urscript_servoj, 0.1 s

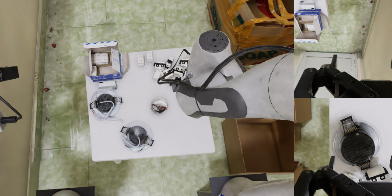R joints 5 0 15 -156 -3 155 16, 379 -166 65, 0 -1 -100, -7 100 -1, 88. L joints 3 -64 8 -161 3 126 5, 345 357 384, 48 0 -88, -1 100 -1, 88. Camera 72 19 952, 31 -2 -95, -7 -100 0
servoj([0.0804, -0.0047, 0.2537, -2.7165, -0.0538, 2.7091, 0.2874]) # right
rq_move(0) # right
servoj([0.0556, -1.1138, 0.1352, -2.8113, 0.0463, 2.1960, 0.0872]) # left
rq_move(0) # left

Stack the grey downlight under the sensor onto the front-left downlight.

servoj([0.0792, -0.0242, 0.2518, -2.7384, -0.0220, 2.7158, 0.2404]) # right
rq_move(1) # right
